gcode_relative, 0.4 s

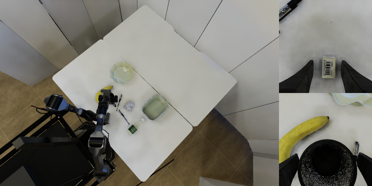R 370 99 94, 35 39 -85, 74 -67 0, 96. L 236 -27 14, 29 -30 -91, -73 -68 -1, 44. Camera 332 -308 1364, 18 20 -96, 76 -65 1

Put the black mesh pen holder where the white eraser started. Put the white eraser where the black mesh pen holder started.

T1 G91 G1 X0.3 Y0.3 Z-0.1 A0.0 B0.0 C0.0 S91.1
T2 G91 G1 X0.0 Y-0.2 Z0.3 A0.0 B0.0 C0.0 S39.5
